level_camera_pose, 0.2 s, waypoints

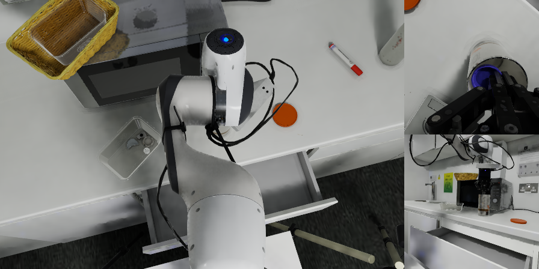R 46 927 375, 1 100 -2, -66 -1 -75, 6. Camera 1050, 0 95 32, 100 0 0
R512732344501600498434499425006

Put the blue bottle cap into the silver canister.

R511733344500600500434500425000
